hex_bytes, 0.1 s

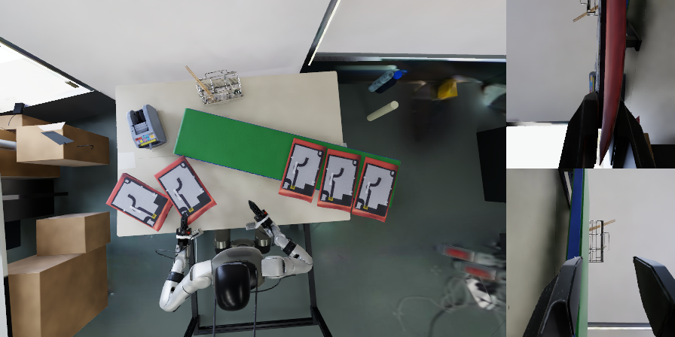R -8 1077 -101, -63 0 77, 0 -100 0, 40. L -310 1066 -153, 3 5 100, 0 100 -5, 7. Camera 1199, 0 100 6, 100 0 0

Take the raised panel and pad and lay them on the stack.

6DA7DE7247F773C7F28666C97DF79E80072F808FFF
